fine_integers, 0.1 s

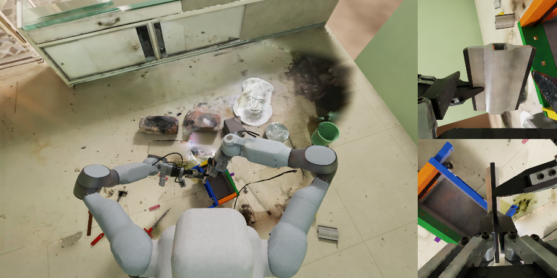R 385 -8 313, -13 32 -94, 37 90 25, 5. L 365 10 288, -12 -96 -24, 13 23 -96, 89. Camera 46 15 1509, 41 -2 -91, 0 -100 2
38523,-842,31253,-5181,-28761,-4396,511,36465,970,28798,-2793,-24541,19284,8881

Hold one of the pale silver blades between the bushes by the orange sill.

38523,-842,31253,-5181,-28761,-4396,0,36497,1415,28774,-2793,-24587,19226,9000
